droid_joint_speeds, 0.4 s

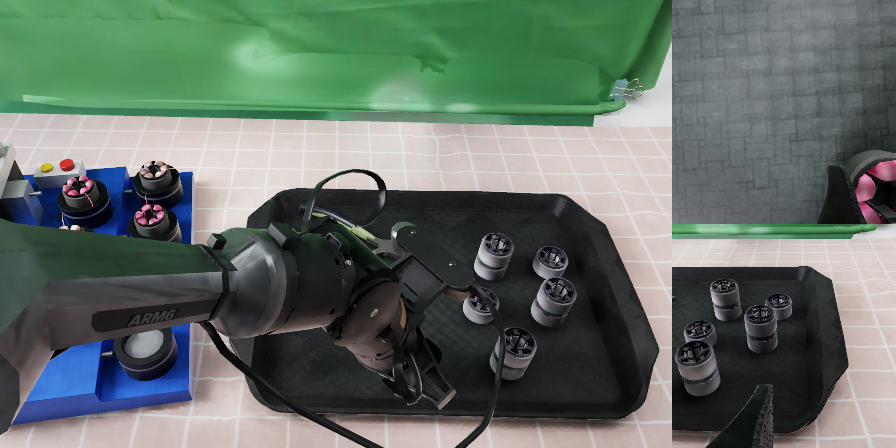R joints 0 -3 2 4 22 -3, 174 -293 138, 95 2 -31, 3 -100 0, 100. L joints -50 114 -72 1 28 -1, 297 -47 30, 27 -30 -92, -76 -65 -1, 35. Camera 17 28 521, 68 -2 -73, 0 -100 2

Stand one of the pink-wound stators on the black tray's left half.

[0.00, 0.00, 0.00, 0.00, 0.00, 0.00, 0.00, 0.02, 0.00, 0.02, -0.02, -0.03, 0.05, 0.44]
